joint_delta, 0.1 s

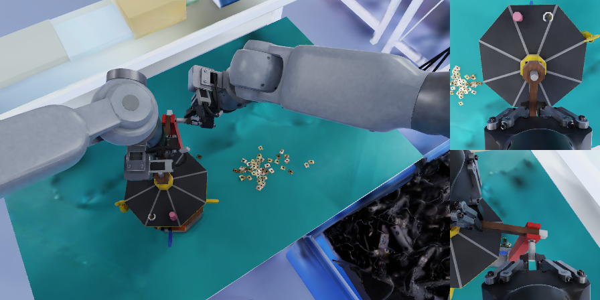R joints 55 70 -99 83 78 -21 -31, 590 57 245, 27 49 -83, 96 -7 27, 11. L joints -56 -52 90 -102 10 -31 59, 505 114 235, 23 -3 -97, 11 99 -1, 12. Camera 167 11 906, 45 -5 -89, -12 -99 0

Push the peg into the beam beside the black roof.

R499507501495502492502489 L500500501500499501503488
